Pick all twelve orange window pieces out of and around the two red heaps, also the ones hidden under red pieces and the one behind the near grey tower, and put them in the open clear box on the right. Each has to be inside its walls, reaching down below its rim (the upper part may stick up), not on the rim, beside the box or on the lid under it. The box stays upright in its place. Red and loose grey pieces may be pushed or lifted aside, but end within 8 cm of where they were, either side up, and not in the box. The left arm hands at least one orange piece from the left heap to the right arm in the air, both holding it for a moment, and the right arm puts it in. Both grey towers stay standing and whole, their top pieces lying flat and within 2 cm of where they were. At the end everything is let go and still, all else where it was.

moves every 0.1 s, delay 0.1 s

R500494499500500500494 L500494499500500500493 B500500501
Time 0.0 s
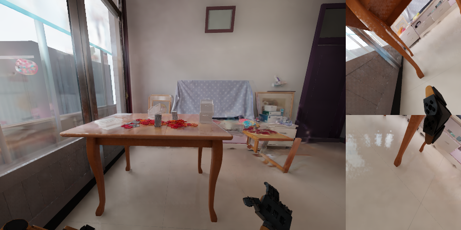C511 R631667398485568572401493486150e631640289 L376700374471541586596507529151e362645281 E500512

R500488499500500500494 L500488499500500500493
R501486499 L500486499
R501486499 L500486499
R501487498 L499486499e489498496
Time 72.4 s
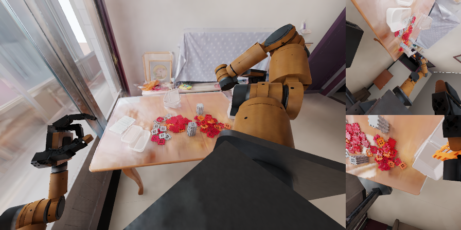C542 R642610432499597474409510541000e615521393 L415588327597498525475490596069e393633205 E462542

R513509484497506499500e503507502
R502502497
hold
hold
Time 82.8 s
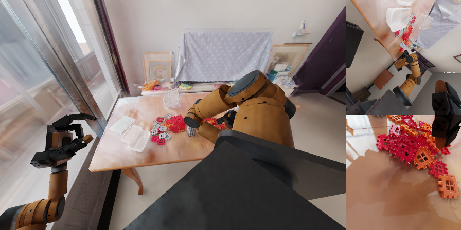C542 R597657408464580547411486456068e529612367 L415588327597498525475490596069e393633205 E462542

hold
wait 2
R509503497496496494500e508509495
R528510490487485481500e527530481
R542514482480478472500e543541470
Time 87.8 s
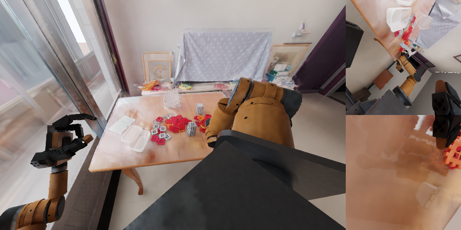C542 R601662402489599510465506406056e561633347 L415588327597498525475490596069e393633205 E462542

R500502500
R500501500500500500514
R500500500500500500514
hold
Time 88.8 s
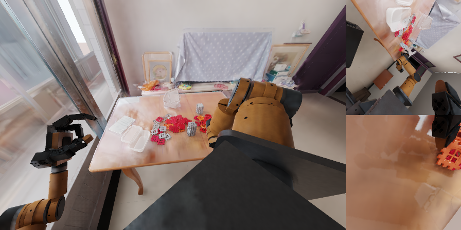C542 R601663402491599511466507406069e561633347 L415588327597498525475490596069e393633205 E462542

R500499498502501496500
R500498498502502496500
R500498498501501497500
R500499498501501497500
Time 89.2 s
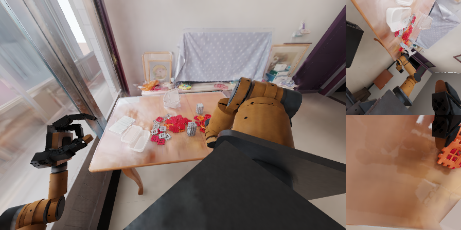C542 R601662401497599513465511407069e559633346 L415588327597498525475490596069e393633205 E462542

R501499498501501496500
R500499498501501497500
R501499498501502497500
R501499498501502496500
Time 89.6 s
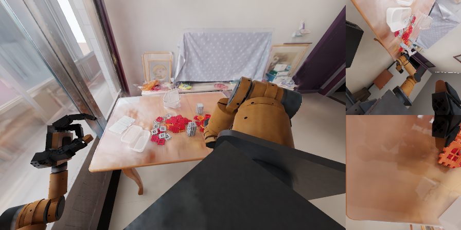C542 R602662400503599515464515408069e557633346 L415588327597498525475490596069e393633205 E462542

hold
R499498499
R500496500
R500497500
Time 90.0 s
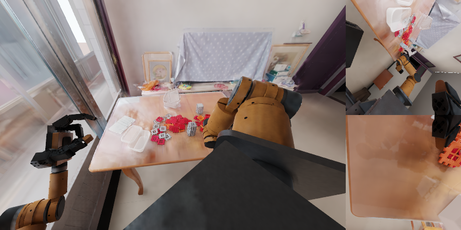C542 R602661400505599515463516408069e556632346 L415588327597498525475490596069e393633205 E462542

hold
hold
hold
R500501501502498503500e506502495
R501502503504495511500e519506485
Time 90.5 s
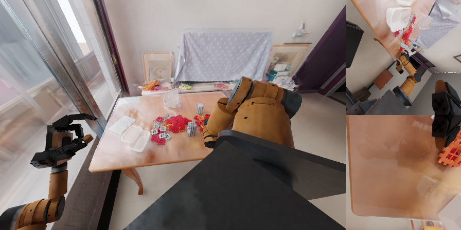C542 R602661400503599517464517408070e558633344 L415588327597498525475490596069e393633205 E462542

R503502501505495516500e528508477
R504501498503496513500e522505481
R502501498501498506500e511502492
hold
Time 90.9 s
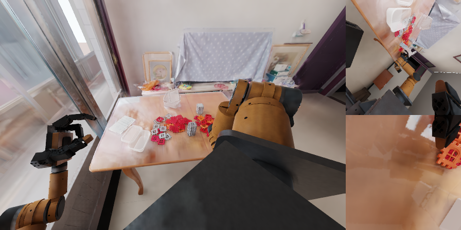C542 R603661400485597521466515407069e565635339 L415588327597498525475490596069e393633205 E462542

hold
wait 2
R499504500500501501500
R499507500500502502500
R499506500
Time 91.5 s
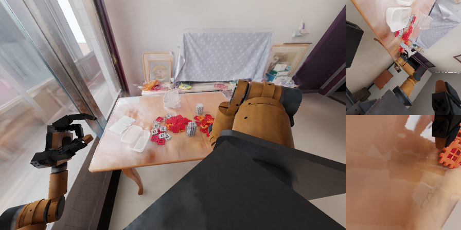C542 R603663400484596522465515408069e565635339 L415588327597498525475490596069e393633205 E462542

R499505500
R499504500e499499508
R499502501e499500509
R500500502501501500494
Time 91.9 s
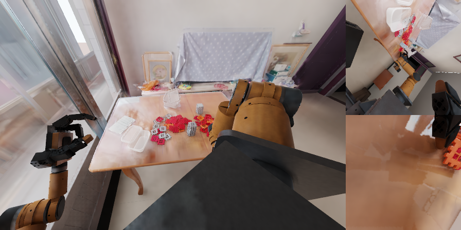C542 R602665400484596522465515408069e565635340 L415588327597498525475490596069e393633205 E462542

R500501500500500500494
R500501500
R500501500
R500501500500500500494
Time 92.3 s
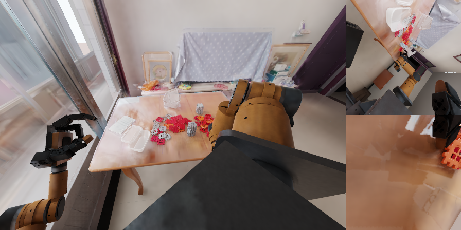C542 R602665400484596522465515408063e565635341 L415588327597498525475490596069e393633205 E462542

R500500500500500500494
hold
hold
hold
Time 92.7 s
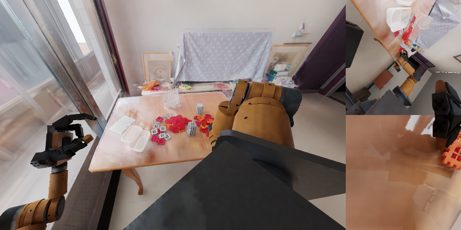C542 R602665400484596522465515408056e565635341 L415588327597498525475490596069e393633205 E462542

hold
R500498500
R500496500
R500493500
R500492500
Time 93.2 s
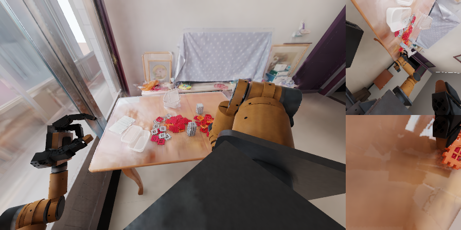C542 R602664400484596522465515408056e564635341 L415588327597498525475490596069e393633205 E462542

R501496501499502499500
R502499502498504498500e492498509
R502499503497505496500e488496512
R504499505496507495500
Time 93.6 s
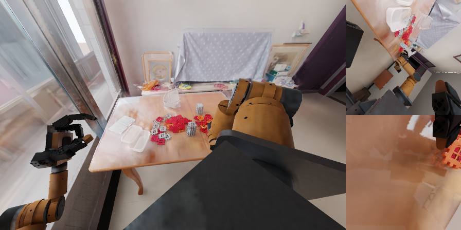C542 R603663401488597519461513409056e561634343 L415588327597498525475490596069e393633205 E462542

R504499505495508495500
R504499505495508496500
R502499503497504498500
R502499503498504497500
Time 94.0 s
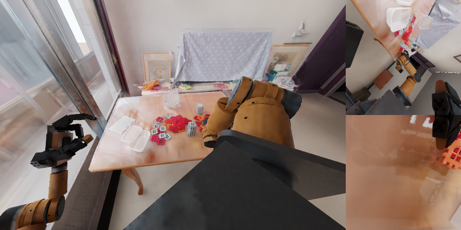C542 R605663403495599514452510413056e554631347 L415588327597498525475490596069e393633204 E462542

R503500504496506496500
R501499503497504498500
R501499502499502498500
R502500502498503498500
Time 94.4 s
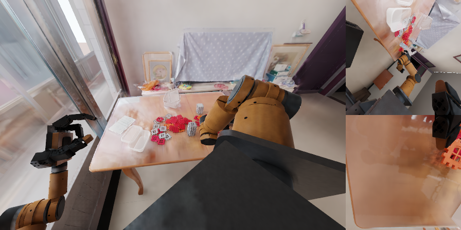C542 R606663404501600510447509415056e550630350 L415588327597498525475490596069e393633205 E462542

R501501502e496496509
R499502501
R500503500
hold
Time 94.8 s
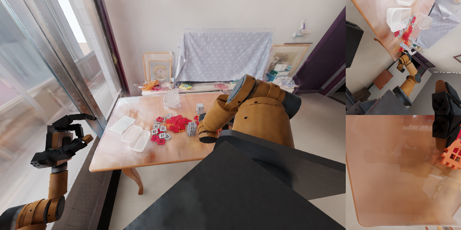C542 R606664404502600508446508416056e549629352 L415588327597498525475490596069e393633205 E462542

R500500500500500500514
R500500500500500500514
hold
hold
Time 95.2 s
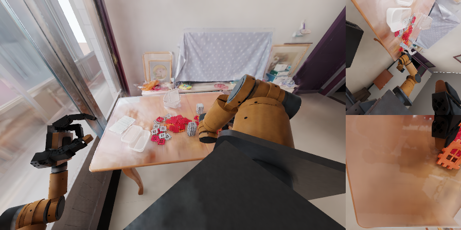C542 R606664404502600508446508416070e549629352 L415588327597498525475490596069e393633205 E462542

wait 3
R502497496500501503500
R504494493501501505500
R504495495
R502497498
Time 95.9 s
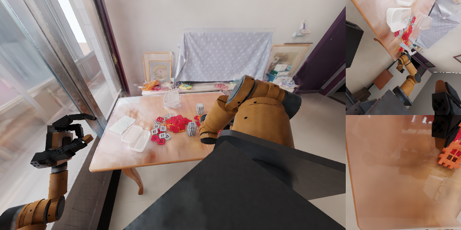C542 R607662402497600509445506417070e551630351 L415588327597498525475490596069e393633205 E462542

R500498500
hold
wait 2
R499503500502501498500
R498507499504503496500
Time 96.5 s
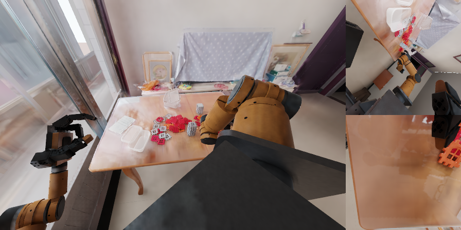C542 R607662402500599510444508417070e550630351 L415588327597498525475490596069e393633205 E462542

R497507499502502498500
R498505500
R500503501
R500503500
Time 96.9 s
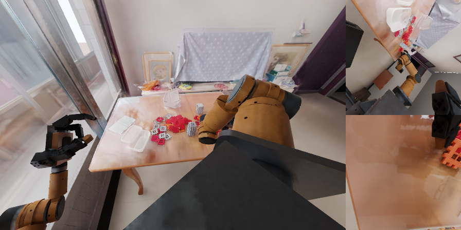C542 R609667399501599512443511418070e551631348 L417590324597498525475490596069e396635201 E462542

R500502500500500500494
R500501500500500500494
hold
R500501500
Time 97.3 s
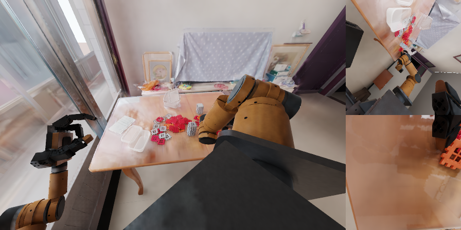C542 R609667399501599512443511418063e551631348 L417590324597498525475490596069e396635201 E462542

R500501500500500500489
R500500500500500500489
hold
hold
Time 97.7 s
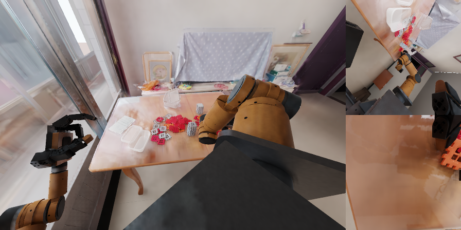C542 R609668399501599512443511418052e551631348 L417590324597498525475490596069e396635201 E462542

hold
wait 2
R500498500
R500497500
R500492500
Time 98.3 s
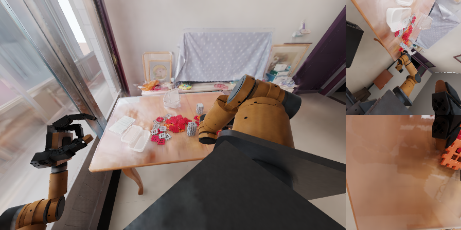C542 R609667399501599512443511418052e551631348 L417590324597498525475490596069e396635201 E462542

R499487500
R500486500
R500486501
R500489501
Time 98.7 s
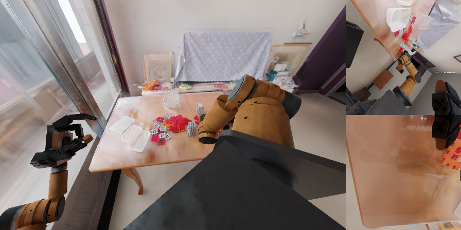C542 R609661399501599512443511418052e550631348 L417590324597498525475490596069e396635201 E462542

R500495500
hold
hold
hold
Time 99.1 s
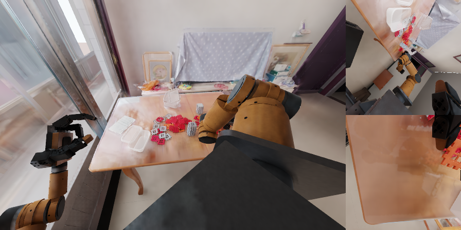C542 R609660399501599513444511418052e551630350 L417590324597498525475490596069e396635201 E462542

hold
R497497504502498498500e500499503
R489491512507493493500e500498508
R481483520514489487500e500496514
R479478524518488484500e500495518
R482477522517490485500e500495516
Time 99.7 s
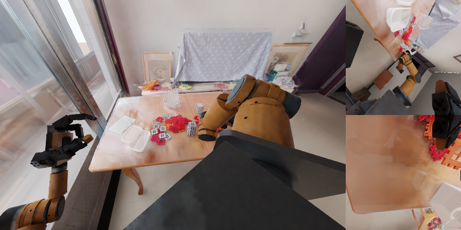C542 R602654407516593532461536415052e551630353 L417590324597498525475490596069e396635201 E462542

R489483514511494490500e500497511
R496493505504498497500e500498505
hold
hold
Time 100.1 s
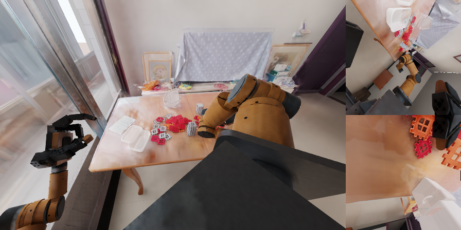C542 R599650411522588542468547418052e551628357 L417590324597498525475490596069e396635201 E462542

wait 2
R499498502e499499501
R499495507503501499500e496497504
R498490514506502499500e494494507
R497484520508503500500e491491511
